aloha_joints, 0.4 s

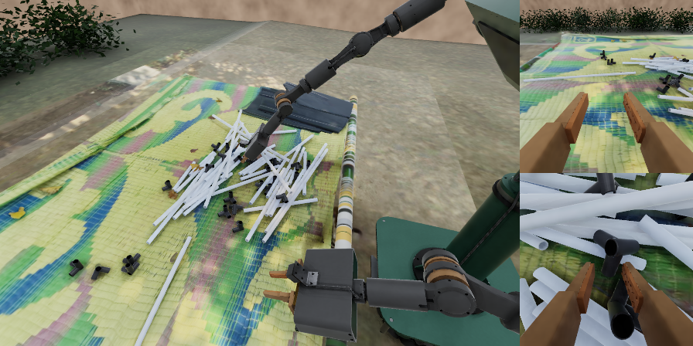R joints 10 101 104 6 -38 16 21, 680 -142 27, 55 9 -83, 13 -99 -2, 24. L joints -98 -93 106 -132 31 30 -20, 410 426 191, 92 0 -39, 0 -100 -2, 32. Camera 366 661 668, 22 -73 -64, -96 -29 0
[-1.709, -1.621, 1.849, -2.305, 0.544, 0.530, -0.348, 0.45, 0.175, 1.765, 1.813, 0.102, -0.657, 0.277, 0.375, 0.34]

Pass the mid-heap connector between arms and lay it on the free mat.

[-1.709, -1.621, 1.849, -2.305, 0.544, 0.530, -0.348, 0.42, 0.129, 1.769, 1.862, 0.028, -0.638, 0.298, 0.297, 0.33]
